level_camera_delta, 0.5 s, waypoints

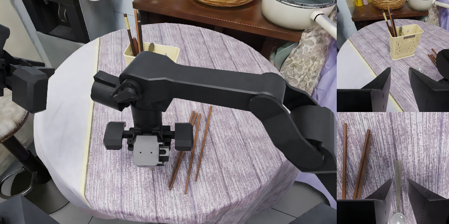R -38 491 279, 0 100 -1, -100 0 1, 19. L -229 283 335, 46 50 73, 84 0 -54, 24. Camera 550, 0 77 64, 100 -1 0

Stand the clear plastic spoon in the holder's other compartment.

R500547501501498501501 L500500500500500500501
